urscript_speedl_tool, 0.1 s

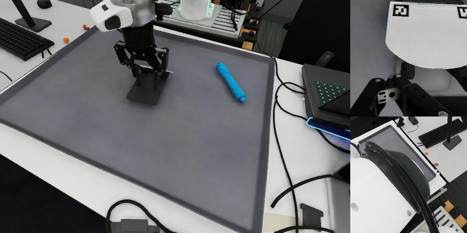R -81 353 388, 2 100 0, 97 -2 -25, 69. Camera 418, 1 83 56, 100 -2 0

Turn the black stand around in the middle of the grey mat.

speedl(in_tool([-0.003, -0.008, 0.028, -0.02, 0.01, 0.12]), a=5)
rq_move(173)
